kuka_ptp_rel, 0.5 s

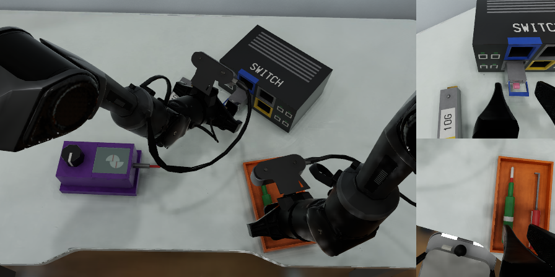R joints 48 121 -24 24 -25 8, 203 -129 65, 35 13 -93, 27 -96 -3, 27. L joints -38 146 -76 -1 -29 3, 435 -40 68, 60 -49 -63, -63 -77 0, 48. Camera 1 0 707, 48 -1 -88, 0 -100 1

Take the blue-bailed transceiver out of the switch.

R: GRIP(27.8)
L: PTP_REL {A1 -0.21, A2 2.17, A3 -3.78, A4 0.88, A5 1.65, A6 -0.75}
L: GRIP(48.4)
